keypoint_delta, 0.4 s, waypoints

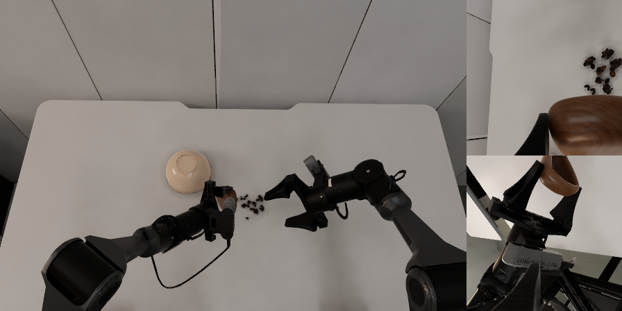R 122 808 246, -77 63 -4, 57 67 -47, 85. L 2 921 296, 59 62 52, 0 64 -77, 70. Camera 1043, 2 91 42, 100 -2 0

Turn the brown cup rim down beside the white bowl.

R518459450510524505537524551 L500489520444504535474557465
